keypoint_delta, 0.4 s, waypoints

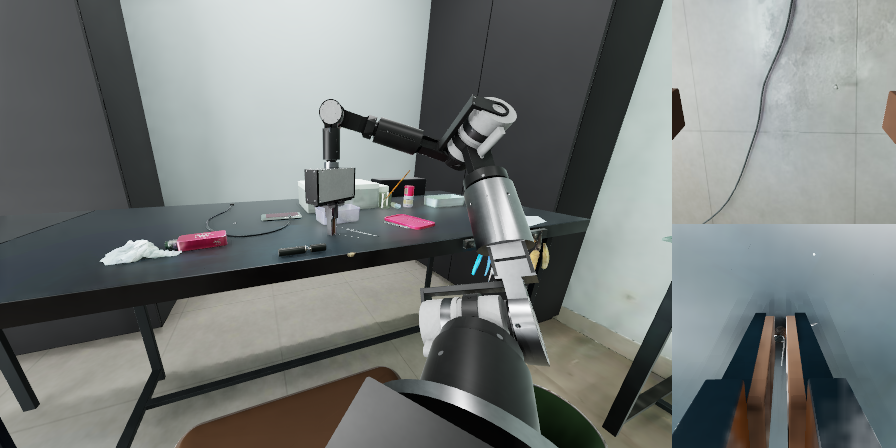R -11 195 594, 0 100 0, 68 0 73, 4. L -611 294 -198, -25 96 13, 94 21 26, 74. Base. Head -56 17. Camera 208, 0 29 96, 100 0 0

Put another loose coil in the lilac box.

R501488501503501503497501496 L500500500 B500500500 E501500
